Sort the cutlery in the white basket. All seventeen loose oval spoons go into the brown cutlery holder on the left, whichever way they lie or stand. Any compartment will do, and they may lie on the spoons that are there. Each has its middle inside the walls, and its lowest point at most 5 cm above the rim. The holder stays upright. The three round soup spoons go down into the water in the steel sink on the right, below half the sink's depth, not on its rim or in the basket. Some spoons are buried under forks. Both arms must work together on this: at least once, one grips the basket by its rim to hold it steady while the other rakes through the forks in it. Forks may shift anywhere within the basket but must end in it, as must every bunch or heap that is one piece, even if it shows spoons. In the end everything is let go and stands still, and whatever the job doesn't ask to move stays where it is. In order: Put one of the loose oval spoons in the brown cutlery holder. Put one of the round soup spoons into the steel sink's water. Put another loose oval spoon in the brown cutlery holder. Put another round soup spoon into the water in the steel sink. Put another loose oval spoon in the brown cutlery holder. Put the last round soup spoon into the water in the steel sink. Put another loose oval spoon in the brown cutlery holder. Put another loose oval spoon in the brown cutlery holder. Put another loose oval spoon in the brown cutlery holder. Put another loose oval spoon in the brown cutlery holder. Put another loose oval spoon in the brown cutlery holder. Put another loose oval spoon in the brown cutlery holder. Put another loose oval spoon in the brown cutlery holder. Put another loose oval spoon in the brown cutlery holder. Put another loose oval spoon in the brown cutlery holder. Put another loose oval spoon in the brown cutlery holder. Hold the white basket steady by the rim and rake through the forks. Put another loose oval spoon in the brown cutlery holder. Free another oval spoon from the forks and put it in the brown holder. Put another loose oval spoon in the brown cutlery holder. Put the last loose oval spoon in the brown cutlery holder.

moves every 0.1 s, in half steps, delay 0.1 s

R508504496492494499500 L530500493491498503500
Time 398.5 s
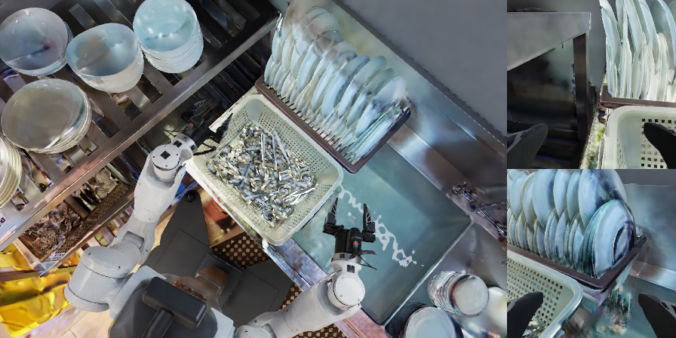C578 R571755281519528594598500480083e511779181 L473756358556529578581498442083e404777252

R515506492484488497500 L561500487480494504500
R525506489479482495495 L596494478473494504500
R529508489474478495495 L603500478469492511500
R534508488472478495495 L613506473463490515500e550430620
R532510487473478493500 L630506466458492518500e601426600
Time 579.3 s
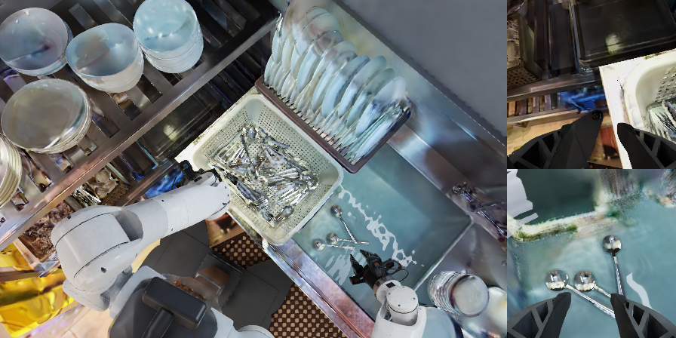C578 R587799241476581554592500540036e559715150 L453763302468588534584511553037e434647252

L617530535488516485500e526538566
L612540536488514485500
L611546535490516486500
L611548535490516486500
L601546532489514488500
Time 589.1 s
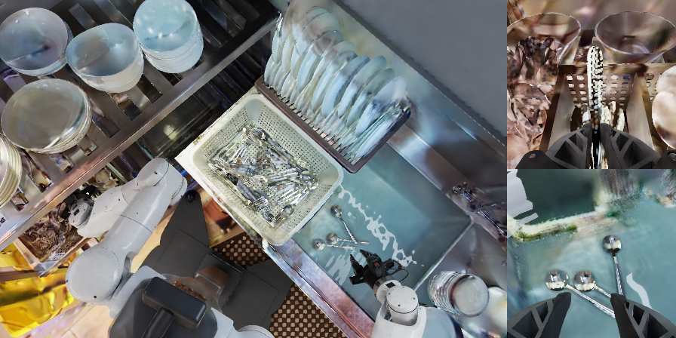C578 R587799241476581554592500540037e559715150 L331814298441567545564504577007e435732293

L494516506494500492494
L494514504496498494494
L495510503495498496494
L497506503
L497500503
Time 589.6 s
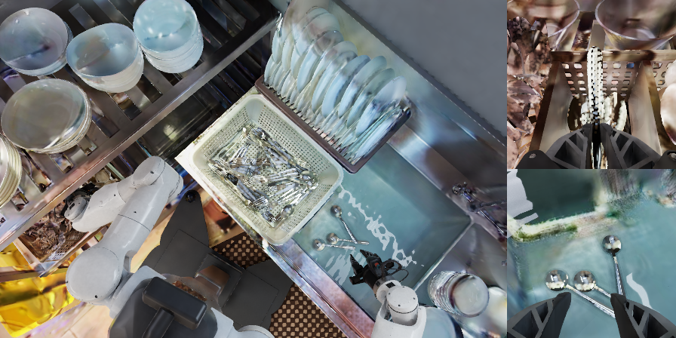C578 R587799241476581554592500540037e559715149 L330817299444572542563504577007e433732294

hold
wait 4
R489482502502488494500 L500500500500500500515
R475466506502478488500 L500500500500500500515
R462448513503468484500 L523478482504498508511
R453440514504462482500 L546454463509496516500
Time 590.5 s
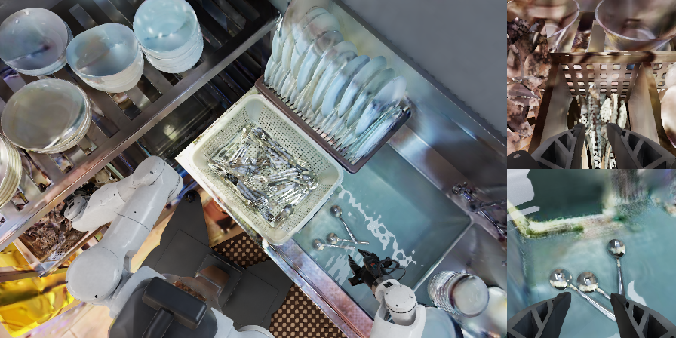C578 R583794242475583550585494553037e558716148 L331815298442570543563504578020e437730292

R453436516506460481505 L574440445510492520500
R453436514505460479505 L582430437509488524500
R453438514505460479500 L602438454502488520515
R451436515504458480500 L613446473497490514515
R452438511504460480500 L622458501498494506526e546354452
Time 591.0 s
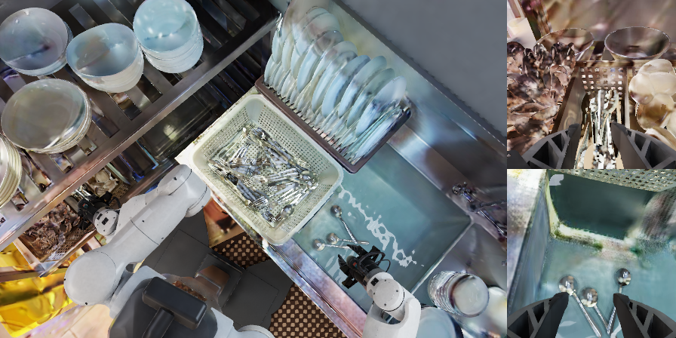C578 R570779244472586543557479579041e556716146 L354800287427555540554510584034e456711281

R453438514504460480500 L624468514496496499519e513350462
R453440514504460480500e508482509 L627470524496498492525
R453442514505458479500e511480512 L628468526497502491517
R453456509503458478500 L626460526498506489518e472378451
R454464512503458478500 L626456526497508484511e447378463
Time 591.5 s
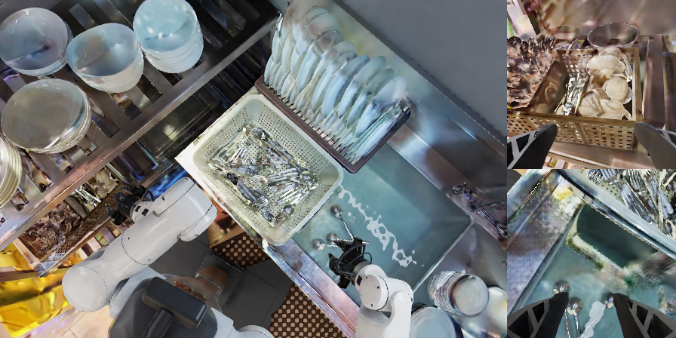C578 R558765247474590536520469593041e558714148 L386791291429560536553513584072e459678267

R454474512503460480500 L621450522496506480510
R454480512503460480500 L619444521494508479505
R454492512503458480500 L618438521496510475500e414406456
R456500512503458480500 L615434522496510473500e399416468
R456506512503460480500 L614434519494508473500
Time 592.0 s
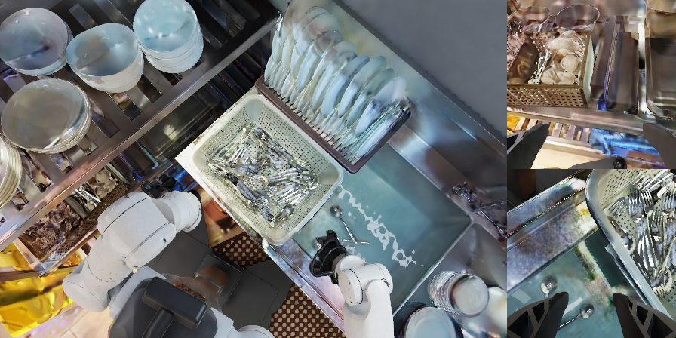C578 R548761249478593530483467593041e561712153 L413778295442573536560508580081e444654256

R454508512503460480500 L616434518494510473500
R452508511503458480500 L618436519494510473500
R452510511503458480500 L620438519494510473500e451478481
R457510509502462482500 L623446518496510475500e469490498
R459508507501464484500 L628454516495510477500
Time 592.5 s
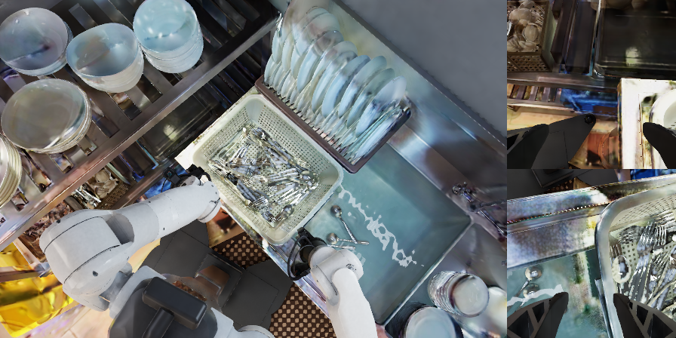C578 R536763253487596525443472577041e564708160 L446761299466588534567497574081e430644248

R468506506502472488500 L631462512497510478500
R475506504501480492500 L631470512496508480500
R487504502499490496500 L630476508494506481500
R494502500 L632480509494506481500
L635482507496508482500
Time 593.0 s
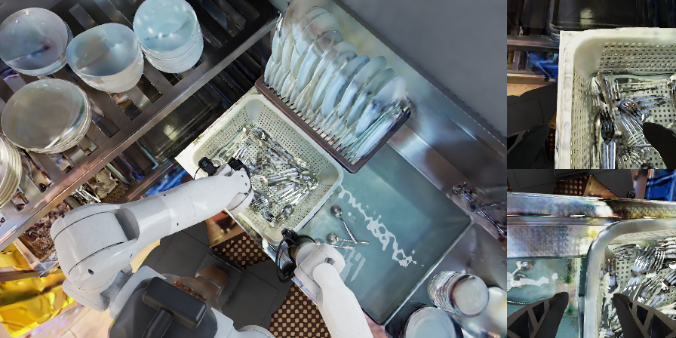C578 R531764254490596524430476567041e566706165 L475754302483593532571489570081e432646251

L635482506496508482500
L625482504496506482500e535534539
L616482505495506484500e532536542
L592488503496504488500
L571490503499504491500
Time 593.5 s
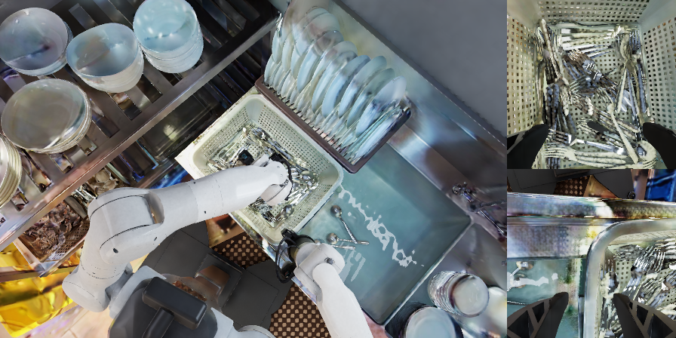C578 R531764254490596524430476567041e566706165 L508749304499596528572481567081e442654259

L536496499499504496500
L513498500e499506510
Le497502509
hold
hold
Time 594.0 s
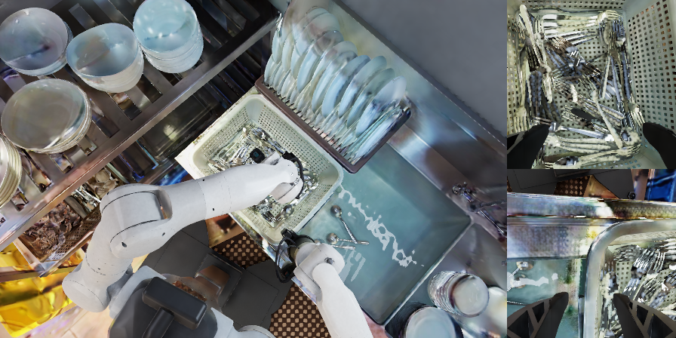C578 R531764254490596524430476567041e566706165 L513748304501596528573480565081e445658262

hold
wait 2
R498518506 L518538517484500497474
R494538511 L533576534470502494474
R492550510 L535592546467502493460
R494554513 L542588546467502493471
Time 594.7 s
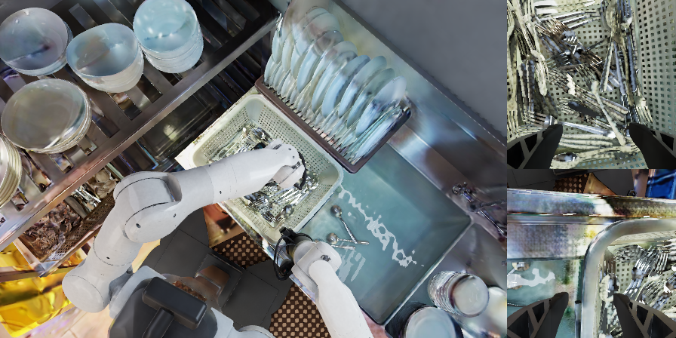C578 R530770256490596525430475567041e567706167 L518761308505599511574489566045e449670271

R495546509 L539590547468502494462
R496536505 L540590545471502492476e540660545
R499518504500500500460 L525552527485500495489
R500506500500500500460 L513514513
R502500501500500500473 L508492503
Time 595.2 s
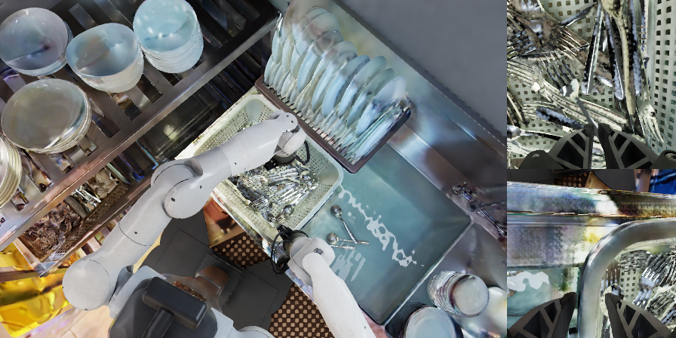C578 R529777258490596525430475567016e567707170 L525777316509599491574499567004e456695282

R503500499498500499485
R503500499498502499485
R503500499500502500485
hold
hold
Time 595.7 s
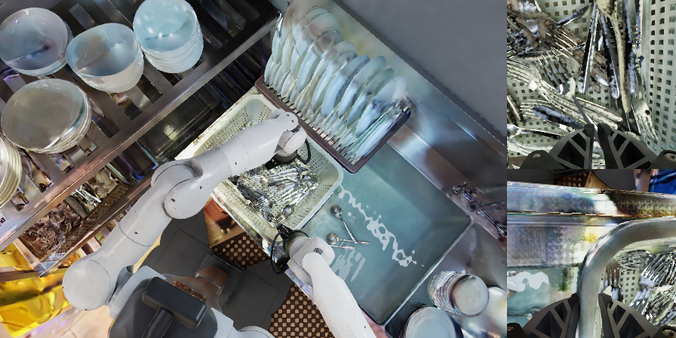C578 R529777258490596525430475567016e568707170 L525777316509599491574499567004e456696282

hold
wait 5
L501530503498502499496
L503560503
L503576505496500501500
L503560505
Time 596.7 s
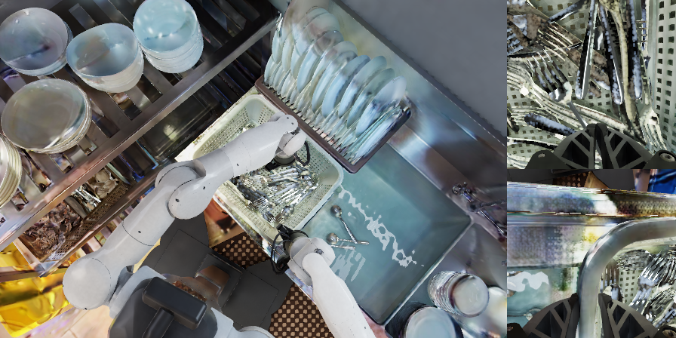C578 R529777258490596525430475567016e567707170 L525784316509599490575500566000e457700281

L500548506
L501534504
L499530502
L486518491
L470512482
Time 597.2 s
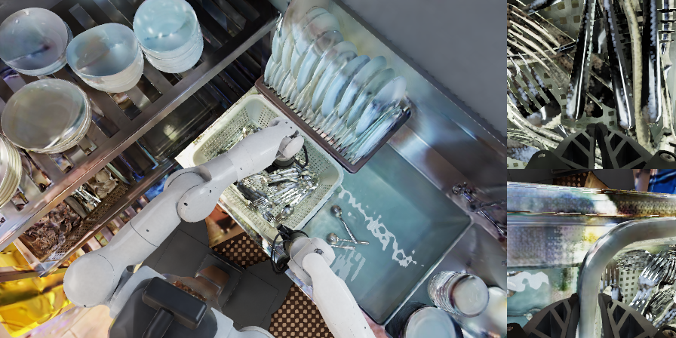C578 R529777258490596525430475567016e567707170 L526795316510599490575500566000e458707282

L459504471
L461504466
L462502468e458456524
L462502470e459462522
L463502466
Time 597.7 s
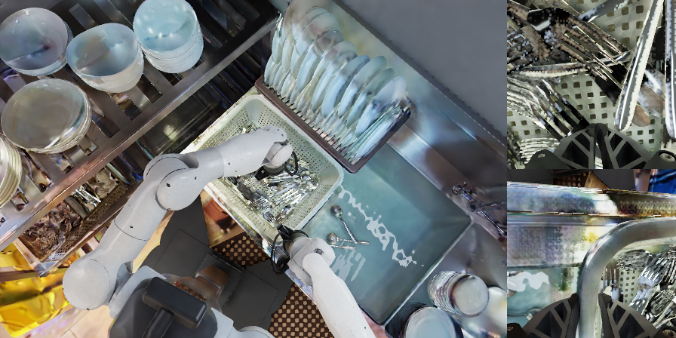C578 R529777258490596525430475567016e567707170 L516796310509599490575500567000e449694287

L463500464
L463502466
L463502466
L462502468
L463500471
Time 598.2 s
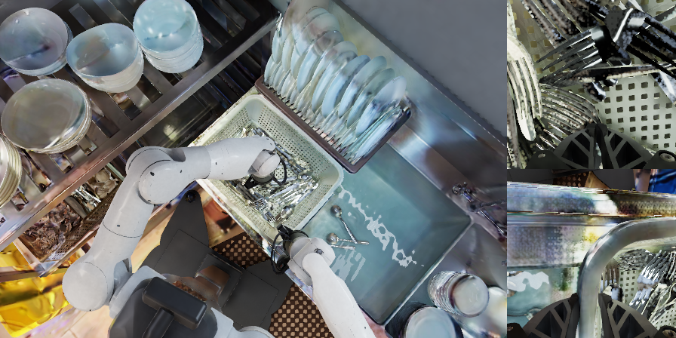C578 R529777258490596525430475567016e567707170 L507796302509599490575500566000e442686289

L464500469
L464500469
L479492482
L492484493
L500466500
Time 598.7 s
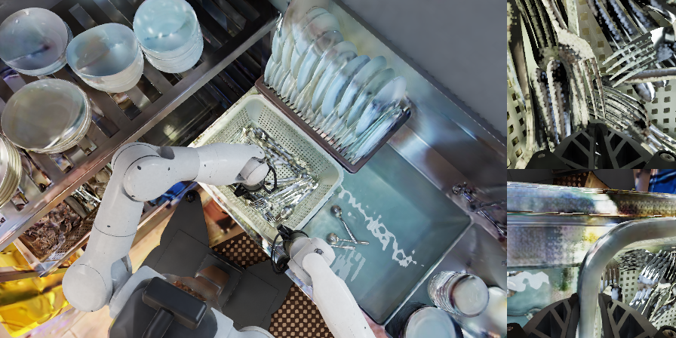C578 R529777258490596525430475567016e567707170 L501795297509599490575500566000e437681289

L500456500
L501444503
L499438502
L512426508513498500521
L525422515522496503521
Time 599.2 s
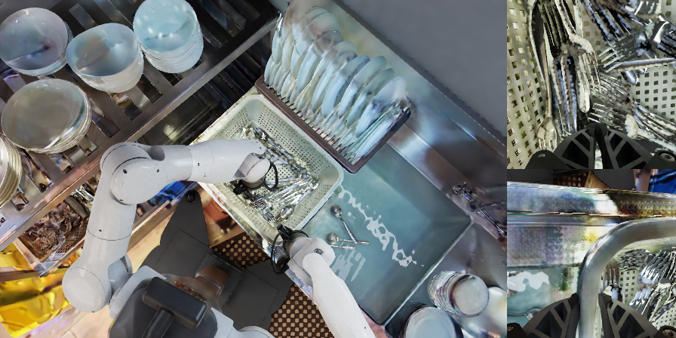C578 R529777258490596525430475567016e567707170 L501780298508599493574498567006e435672285

L532418511524498504535
L531418515526498505522
L532416517527496503532
L532416517527496503522
L532416519527498503532
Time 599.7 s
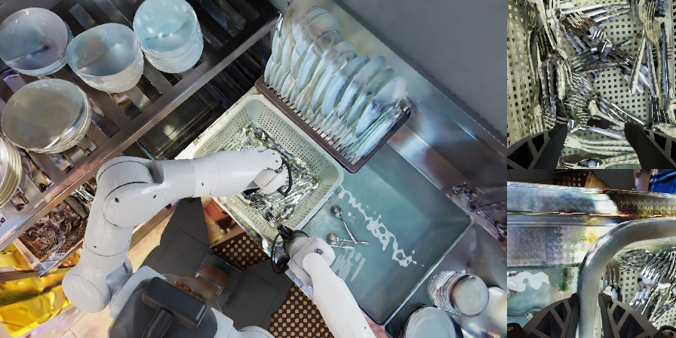C578 R529777258490596525430475567016e567707170 L509759301503599516573486567060e439662274

L532416517527498503522
L520450511516498501512
L509484505
hold
hold
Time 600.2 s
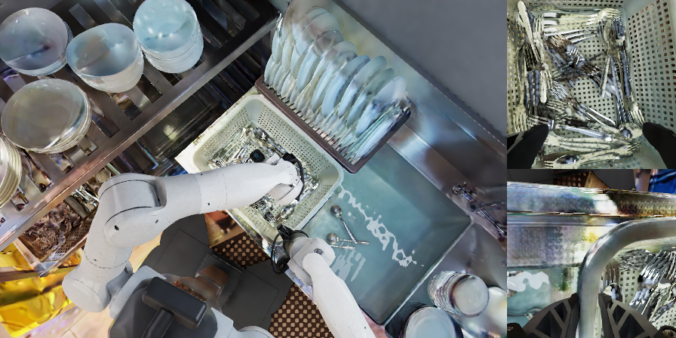C578 R529777258490596525430475567016e567707170 L513748303502596528573479565081e442658266

R500500500500500500530
R500500500500500500530
R497500501500498500523
R497500501500498500505
hold
R497500501
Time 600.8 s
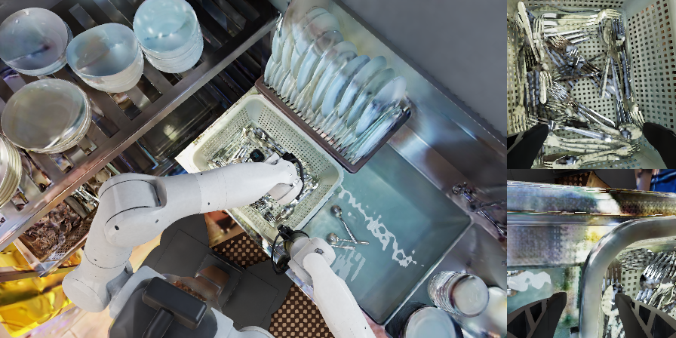C578 R530777258490597524430476567044e567707169 L513749303502596528573479565081e442658266

R496500501
R497498501
hold
R499480496
R501460492
R505440491
R506430487
R518452491503512505500
R527478494502524511500
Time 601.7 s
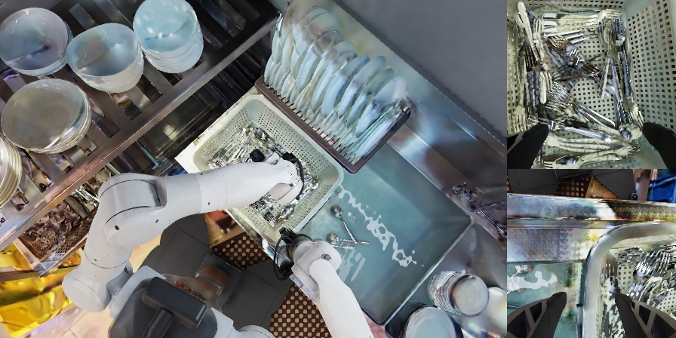C578 R531765254489597524432475569044e566707165 L513749303502596528573479565081e442658267

R537492491499534516500 L504508499497488497500
R544492489498538518500 L509516499494476494500e503518522
R546492490500540519500 L515524499492468491492e507526528
R546492490500542519500 L518528496491462489492
R546492488497542520500 L518530498491460489491
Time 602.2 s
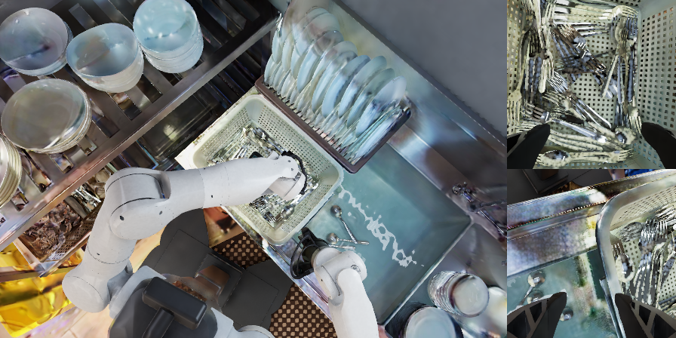C578 R541764251482595527464468587044e563710156 L515753303501597524555479581074e443662270

R548492489497540520500 L518530498491462489495
R547496491497540520500 L520528498491462489492e514518509
R547498491498542518500 L518530498491460489494e516514501
R546508488498542518500 L516528501493460489492
R546518488499540521500 L515530501493460489495
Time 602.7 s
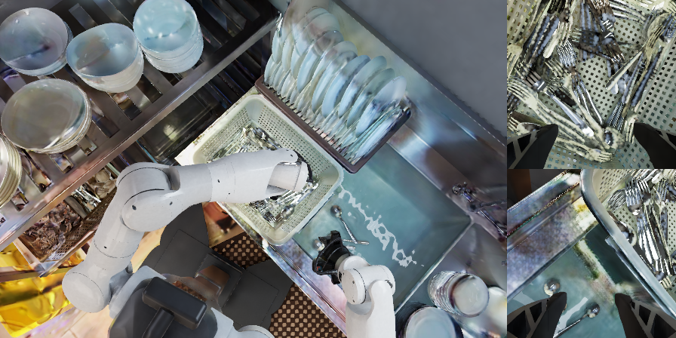C578 R553764248476592532504467594044e559712150 L520761303504598518519482596063e446668274

R546530488499540521500e488494479 L518530498491460489492
R548538489497542520500e489488484 L518530498491460489494e522504484
R549548487496542520500 L516530501491460489492e528498474
R549552487496542520500 L515526505495462490495
R547556486495540521500 L515526507495460490493
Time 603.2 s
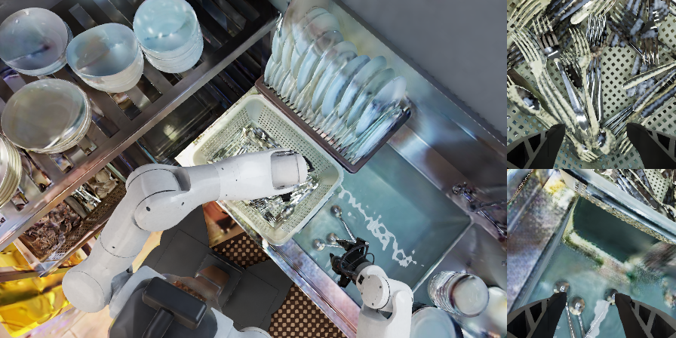C578 R565773246473587540543473586044e557712146 L524769303509599512480490598051e450671273

R546556488497540522500 L517530499492462491495
R548558489497542520500 L515528501492464491493
R549558487496542520500 L515524501494468492495
R549558487496540520500 L510520501496474494495
R548558489496540520500 L506516500497482495500e493514521
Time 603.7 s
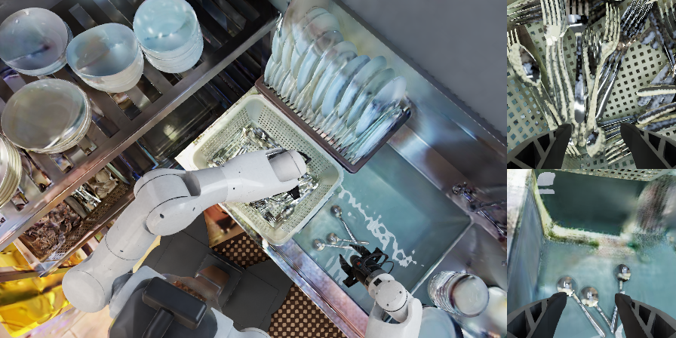C578 R577787244473583549575486564044e557712147 L528776302514599509451499587041e453674272

R544556488496538518500 L504508501499490497500e485512527
R542552489497534516500 L502502494
R533540490497526514496 L502500494
R526530492497520509500
R514516496499510504500
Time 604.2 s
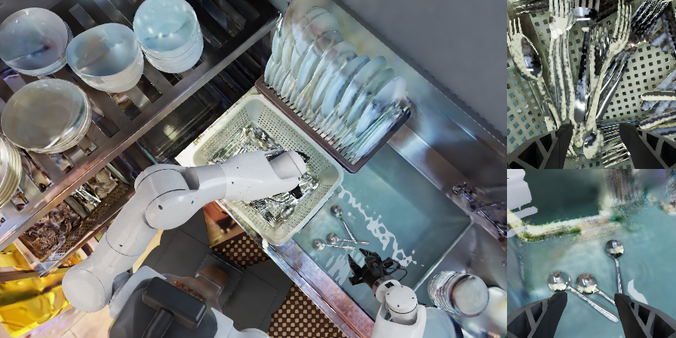C578 R587798242476581554591499542041e559712150 L529777303514599509447500585040e452676275

R503506499 Le492502510
Le492502510
hold
hold
hold
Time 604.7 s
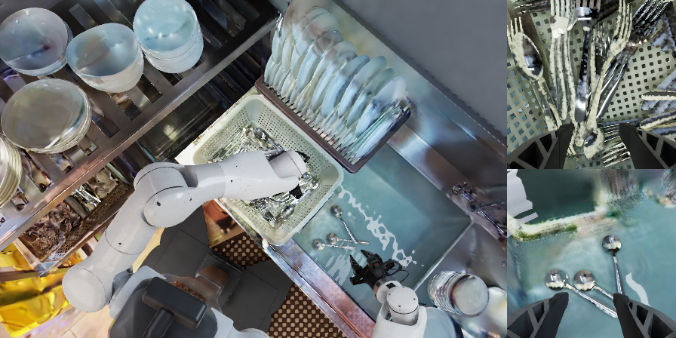C578 R587799241476581554591500541041e560712151 L529777303515599509447500585040e451676276

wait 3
L479508493500500500460
L459518484500500500460
L450522479500502500474
L448522478500502500494
L448520480e467486516
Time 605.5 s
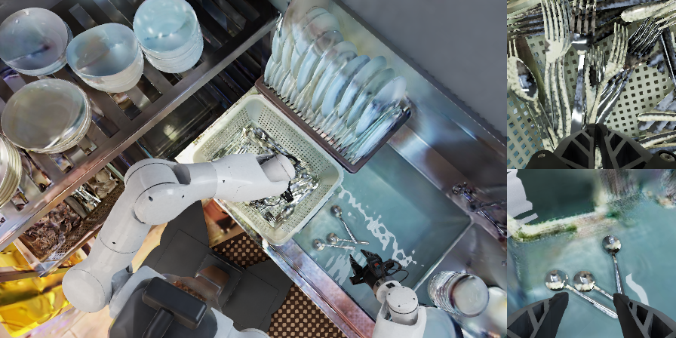C578 R587799241476581554591500541041e560712151 L521780300515598509447500585000e447673277

L448522480e467490516
L451522477
L450522479
L456528485
L463536490
